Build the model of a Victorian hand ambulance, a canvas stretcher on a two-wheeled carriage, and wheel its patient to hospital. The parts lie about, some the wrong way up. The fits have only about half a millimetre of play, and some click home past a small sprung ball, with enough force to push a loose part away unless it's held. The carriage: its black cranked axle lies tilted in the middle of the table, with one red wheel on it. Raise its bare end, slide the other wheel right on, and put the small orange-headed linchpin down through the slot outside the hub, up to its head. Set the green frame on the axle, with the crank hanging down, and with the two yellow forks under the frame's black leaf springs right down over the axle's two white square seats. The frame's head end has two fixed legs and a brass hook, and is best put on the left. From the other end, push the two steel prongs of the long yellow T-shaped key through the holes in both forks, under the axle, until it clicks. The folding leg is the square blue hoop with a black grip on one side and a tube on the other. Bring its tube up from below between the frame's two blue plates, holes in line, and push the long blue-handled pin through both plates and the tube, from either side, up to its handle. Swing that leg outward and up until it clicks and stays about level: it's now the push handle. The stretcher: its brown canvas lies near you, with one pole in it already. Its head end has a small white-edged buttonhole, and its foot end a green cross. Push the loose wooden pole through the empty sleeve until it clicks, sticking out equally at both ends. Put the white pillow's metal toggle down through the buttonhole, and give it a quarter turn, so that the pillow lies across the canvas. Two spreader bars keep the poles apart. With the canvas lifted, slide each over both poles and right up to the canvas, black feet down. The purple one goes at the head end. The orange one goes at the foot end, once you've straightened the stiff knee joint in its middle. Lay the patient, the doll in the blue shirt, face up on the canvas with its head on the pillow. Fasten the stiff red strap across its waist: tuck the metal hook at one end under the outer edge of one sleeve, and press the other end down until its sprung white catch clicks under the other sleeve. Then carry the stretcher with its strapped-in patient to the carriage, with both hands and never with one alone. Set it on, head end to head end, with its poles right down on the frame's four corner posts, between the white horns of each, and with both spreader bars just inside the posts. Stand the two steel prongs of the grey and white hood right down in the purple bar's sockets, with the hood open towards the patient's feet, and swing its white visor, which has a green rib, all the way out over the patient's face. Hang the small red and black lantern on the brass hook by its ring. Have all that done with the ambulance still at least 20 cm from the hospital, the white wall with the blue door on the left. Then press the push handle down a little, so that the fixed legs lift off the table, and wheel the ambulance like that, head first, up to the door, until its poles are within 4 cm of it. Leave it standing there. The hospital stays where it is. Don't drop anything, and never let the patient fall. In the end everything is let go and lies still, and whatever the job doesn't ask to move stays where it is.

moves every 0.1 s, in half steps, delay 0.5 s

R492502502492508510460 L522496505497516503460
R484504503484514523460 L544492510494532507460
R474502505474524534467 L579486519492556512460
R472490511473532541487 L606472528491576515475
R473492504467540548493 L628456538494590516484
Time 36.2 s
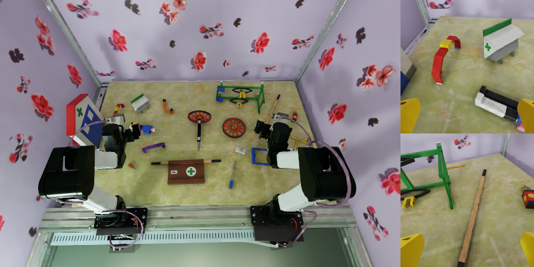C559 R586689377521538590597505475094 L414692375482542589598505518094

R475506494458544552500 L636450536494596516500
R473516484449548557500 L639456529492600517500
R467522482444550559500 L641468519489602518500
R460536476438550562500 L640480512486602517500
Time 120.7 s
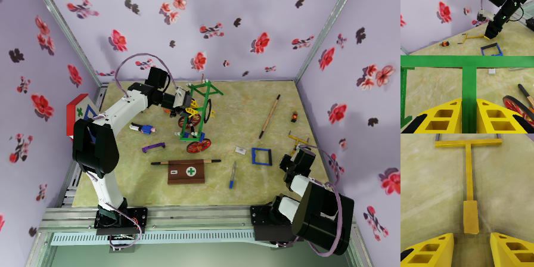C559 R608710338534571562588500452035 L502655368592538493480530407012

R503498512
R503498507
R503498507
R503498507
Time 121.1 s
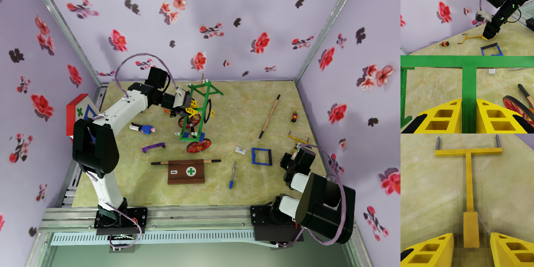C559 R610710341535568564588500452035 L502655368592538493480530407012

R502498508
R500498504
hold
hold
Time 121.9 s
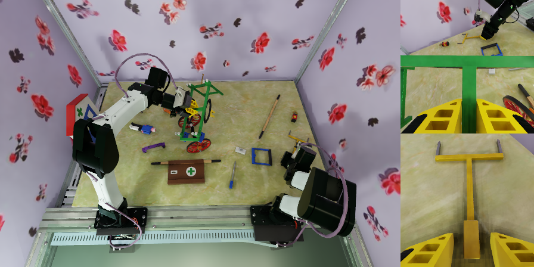C559 R610710342535568565588500453035 L502655368592538493480530407012

R501498502500500500487
R501498502500500500487
R500498500500500500487
hold
hold
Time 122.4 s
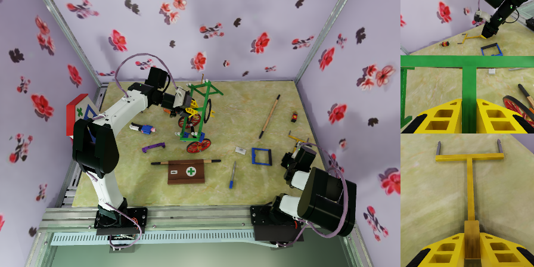C559 R610709342534568565588500453013 L502655368592538493480530407012

hold
hold
R500472500
R501444502502498499490
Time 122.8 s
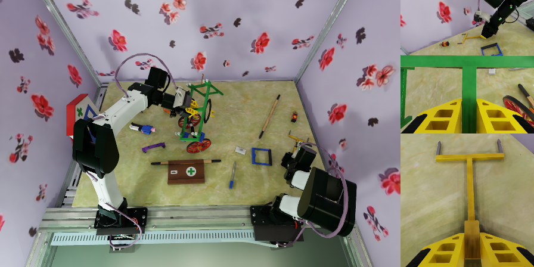C559 R610709342534568565588500453013 L502655368592538493480530407012

R507430519502474499490
R511434534502452499490
R494458545496426500490
R463474554496406502490
R434480561499392503490
R421480563503388501490
R409480562507388501490 L500496504495486503490
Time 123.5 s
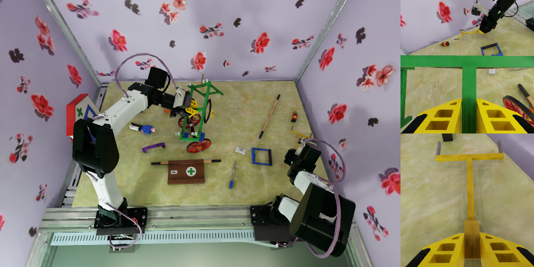C559 R613699345531566568591500458013 L502655368592538493480530407012

R402482556508390503490 L500490509489472505490
R387490550506390504490 L500490513478448510490
R373496545505390506490 L498494519469430514490
R360502540503392507490 L496504530461416516490
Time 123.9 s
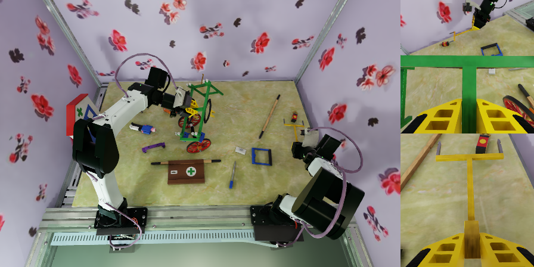C559 R609694355494569572600501508013 L502655368592538493481530407012

R357508533502394508490 L493510543459406517490
R346514529500396509490 L489520552459400517490
R342518525498396510490 L483526554459396517490
R332526518496400511490 L479530554459394517490
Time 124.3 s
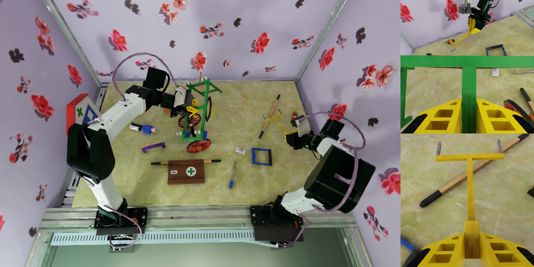C559 R598692365463568563586499551013 L502652367591541505494525403012

R327530512494404511490 L472530555462390518490
R351530496492424510490 L468528554463390519490
R377528486488442512490 L464520556465388520490
R428520474485468511490 L463532559465388520490
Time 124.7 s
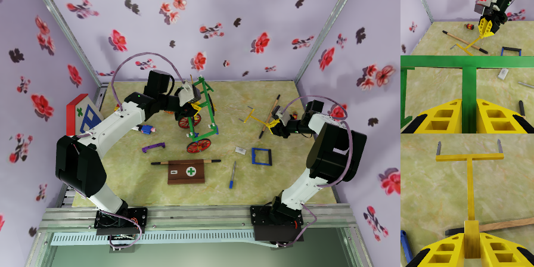C559 R578693376436568537547496588013 L504650368581552529529508405012

R467514476485486511490 L460560556459388526490
R488510475486496509490 L454584548456388529490
R490508478486498509490 L450590540455390532490
R491508480486498509490 L445590530461398531490
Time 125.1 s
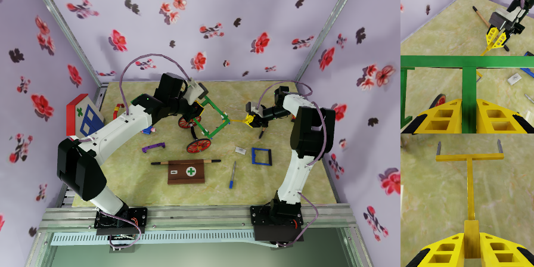C559 R553696382427568507504494600013 L505650371560564548565496424012

R491508480486500509490 L443588524466406531490
R492510484488500508490 L440606514475426531490
R495508489491500504490 L442622509483446530490
R497506493495500503490 L444624504489462529490
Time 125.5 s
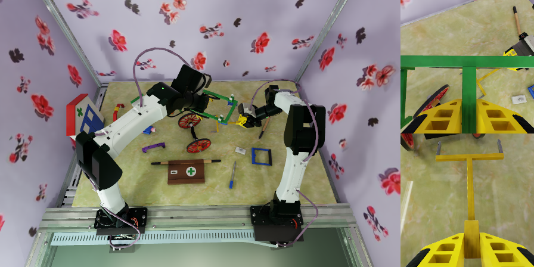C559 R550697381426567502497495600013 L507652377530578554593489464012

R498504496 L454620506495474527490
L465598516503480521490
L473584523509482516490
L478558523510484513490
